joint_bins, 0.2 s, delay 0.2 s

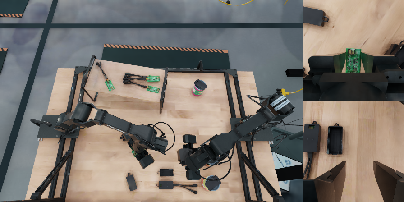R joints 32 95 61 -31 15 26, -163 -114 107, -1 49 -87, 100 4 1, 33. L joints -13 127 98 -72 11 -47, -129 102 56, -15 23 -96, 84 55 0, 30. Camera -301 31 1027, 42 0 -91, 1 -100 1

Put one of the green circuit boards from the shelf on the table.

128 128 128 128 128 128 102 126 134 126 135 127 129 0
